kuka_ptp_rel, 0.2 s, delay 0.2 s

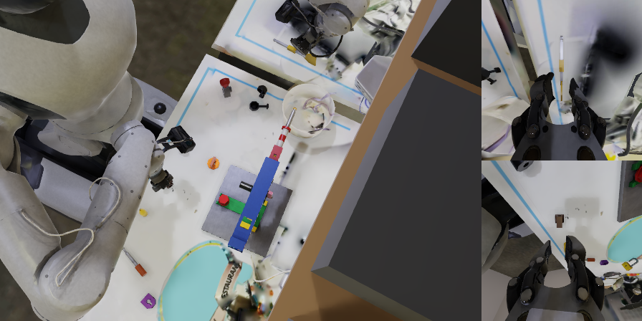R joints 5 -61 -34 -128 -8 37 60, 190 -91 94, 0 1 -100, 92 -40 0, 26. L joints -6 -45 45 -59 155 6 70, 362 458 74, -37 7 -93, 18 98 0, 28. Camera 508 -254 1199, -13 26 -96, 90 44 0

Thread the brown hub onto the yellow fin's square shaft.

R: PTP_REL {A1 -0.01, A2 0.06, A3 0.02, A4 0.02, A5 0.03, A6 0.01, A7 0.00}
R: GRIP(27.1)
L: PTP_REL {A1 2.78, A2 -1.19, A3 0.01, A4 1.74, A5 -0.46, A6 0.48, A7 -2.11}
L: GRIP(27.7)
